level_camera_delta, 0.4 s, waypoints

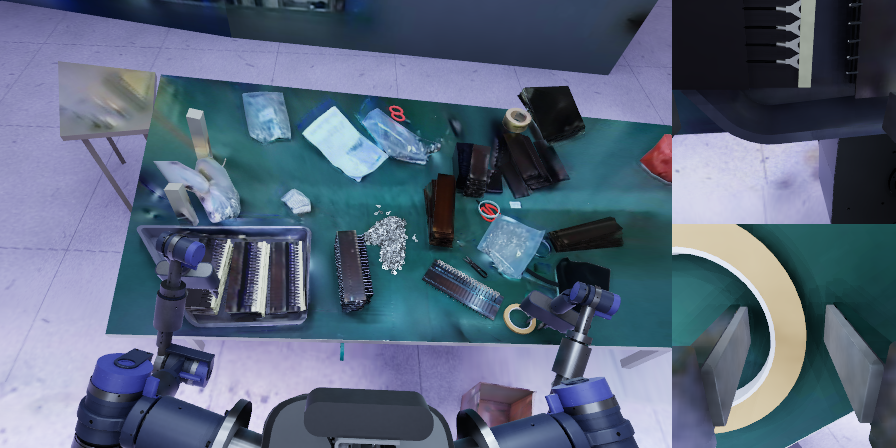R 698 1320 498, 6 99 9, 82 0 -57, 34. L -396 1186 536, 2 100 1, 100 -2 -6, 90. Camera 1339, 2 83 56, 100 -2 0

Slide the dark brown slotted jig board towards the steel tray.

R500489500500500499528 L500500500
